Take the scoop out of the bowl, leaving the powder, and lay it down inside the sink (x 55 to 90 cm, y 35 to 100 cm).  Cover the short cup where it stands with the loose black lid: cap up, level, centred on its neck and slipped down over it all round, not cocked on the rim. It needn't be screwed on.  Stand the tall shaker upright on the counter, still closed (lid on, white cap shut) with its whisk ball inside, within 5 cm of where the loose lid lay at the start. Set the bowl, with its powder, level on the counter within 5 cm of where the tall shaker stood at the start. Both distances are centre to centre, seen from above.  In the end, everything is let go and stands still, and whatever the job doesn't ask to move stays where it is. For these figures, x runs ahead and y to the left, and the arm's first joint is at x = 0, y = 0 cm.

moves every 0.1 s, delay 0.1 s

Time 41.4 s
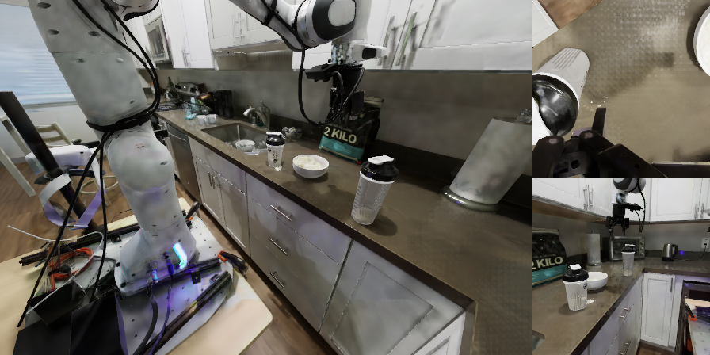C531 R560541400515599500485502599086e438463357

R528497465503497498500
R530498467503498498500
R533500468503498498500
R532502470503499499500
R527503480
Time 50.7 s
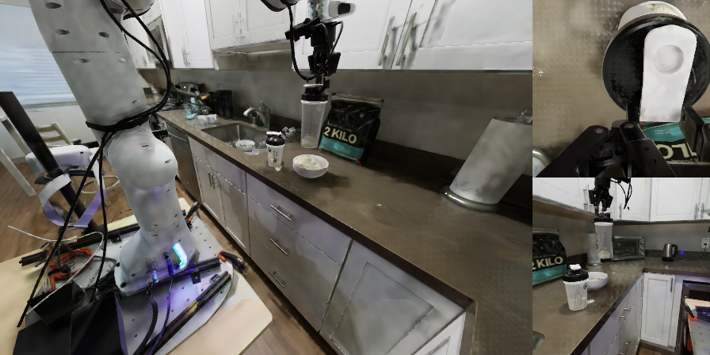C531 R545513433516598507462499593039e436463361

R484491533499503500490
R484491535
R485492537
R483491542
R488494536
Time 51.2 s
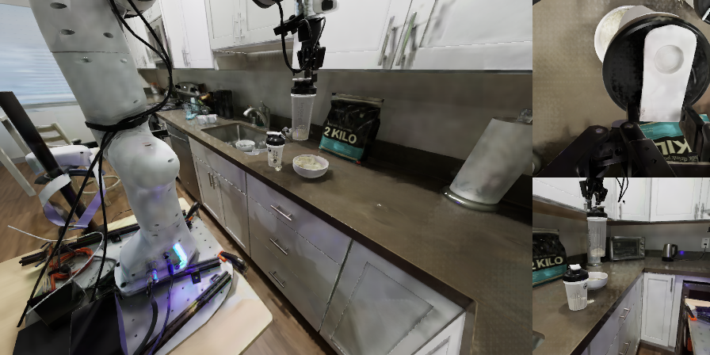C531 R537509444517598507463500593039e435463363

R488495538
R487496540
R484496545499503501490
R488497538
R487498540
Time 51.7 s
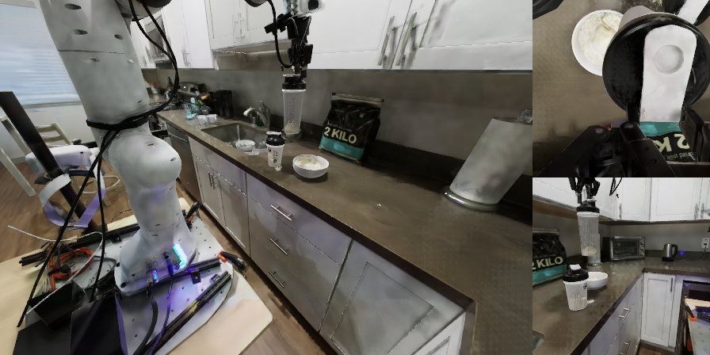C531 R529506456517598507464500593039e436464367

R486499541
R483500546
R487501539
R486502541
R485502542
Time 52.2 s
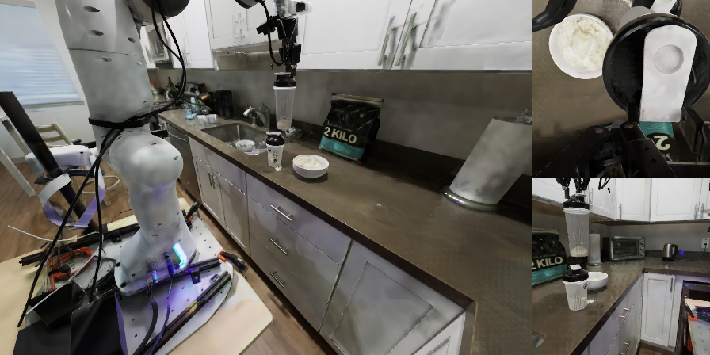C531 R521505469517598507464500593039e438466373

R482502547
R486502540
R485503542
R484503543
R481503548
